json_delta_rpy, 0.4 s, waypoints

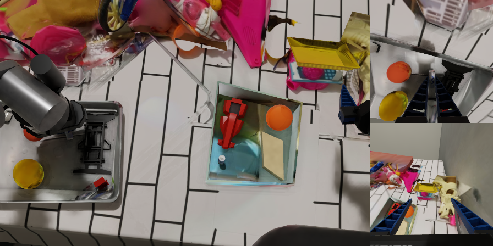R 438 -230 236, 80 10 -59, 13 -99 1, 101. L 358 372 34, 7 3 -100, 37 -93 0, 13. Camera 125 85 1005, 27 3 -96, 10 -100 0

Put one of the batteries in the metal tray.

{"left": {"position": {"x": 0.6, "y": -0.6, "z": -8.6}, "rotation": {"roll": 0.1, "pitch": -0.1, "yaw": -0.2}, "grip": 0.00}}
